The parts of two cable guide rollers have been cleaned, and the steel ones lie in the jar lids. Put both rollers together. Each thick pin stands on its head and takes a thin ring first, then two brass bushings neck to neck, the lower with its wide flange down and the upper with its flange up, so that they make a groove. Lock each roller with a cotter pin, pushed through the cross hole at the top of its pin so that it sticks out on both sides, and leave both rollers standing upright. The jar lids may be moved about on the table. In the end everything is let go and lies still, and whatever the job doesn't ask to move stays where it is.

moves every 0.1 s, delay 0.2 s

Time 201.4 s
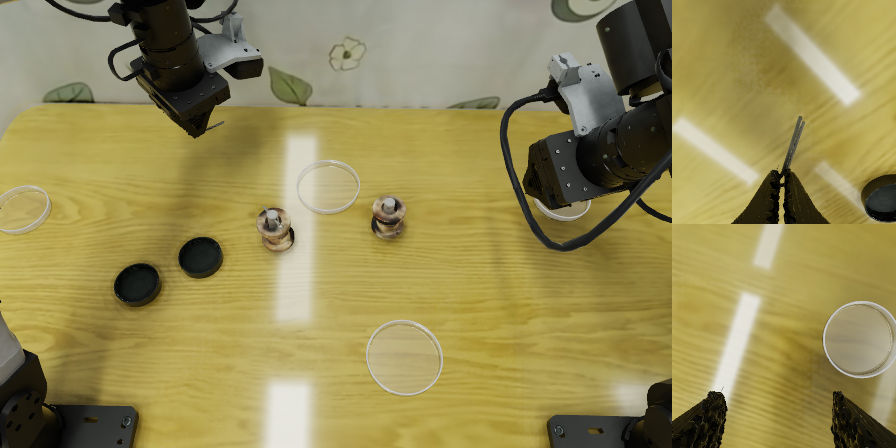C557 R559609333489591541596499528053 L465615356499600504576503435005

R505494498 L564502461492462499495
R505494498 L561502457492463500495
R504494499 L558503454492463500495
R503495499 L554503450493463501495
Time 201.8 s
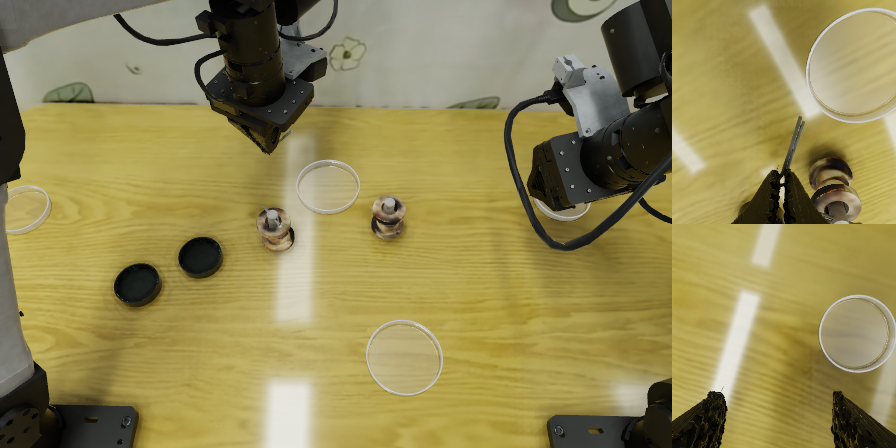C557 R560609333489591540596499528053 L485614347501600502590500456005

R502497499 L552503448493464502495
L548504445493464503495
L544504443493465503495
L531513456493470504495
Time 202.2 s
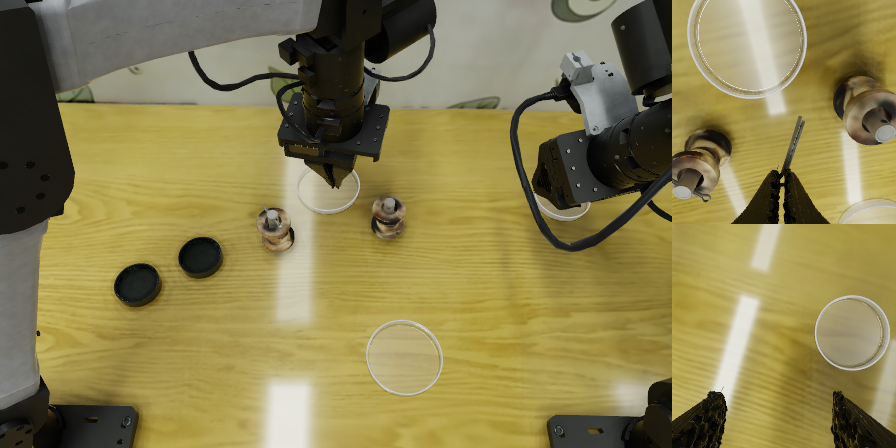C557 R560608333489590542596499527053 L505613332502600500599498483005

L521521471493475504495
L508526489494482504495
L501526501496487504495
L501518503497492502495
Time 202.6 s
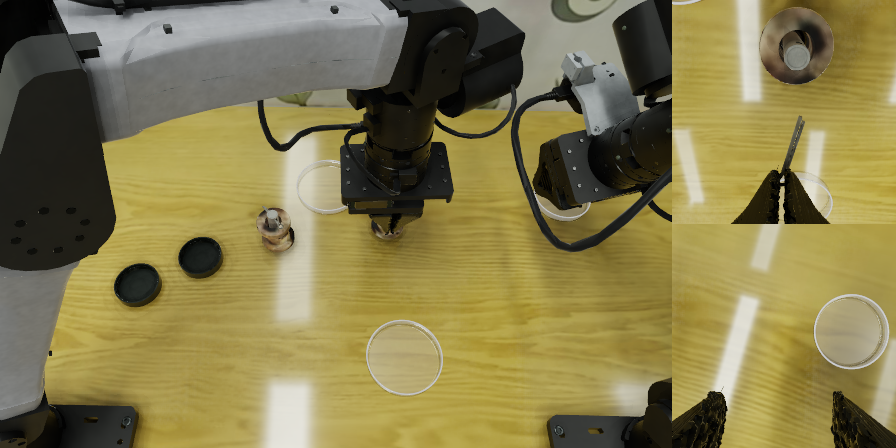C557 R561608333489590542596499527053 L514616320501600497600500505005

L501513502498495501495
L501511502498496500495
L501510502498497500495
L500510501498497500495
